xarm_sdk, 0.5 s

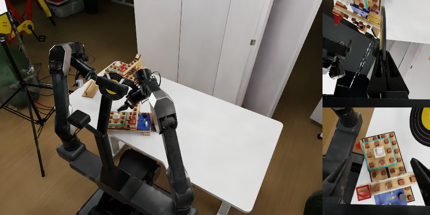R 216 115 205, -19 74 -64, 97 24 0, 93. L 286 321 198, 16 -80 -57, 79 45 -41, 3. Camera -457 -517 1042, 61 38 -69, 53 -85 0
right.set_servo_cartesian([216.2, 115.1, 205.3, 179.9, -50.1, 104.2])
right.set_gripper_position(845)
left.set_servo_cartesian([285.6, 321.0, 198.5, -144.5, 45.1, 146.5])
left.set_gripper_position(31)

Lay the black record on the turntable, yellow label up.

right.set_servo_cartesian([216.0, 114.9, 205.1, 179.9, -50.1, 104.2])
right.set_gripper_position(850)
left.set_servo_cartesian([281.8, 293.0, 211.0, -118.2, 39.6, 173.3])
left.set_gripper_position(0)
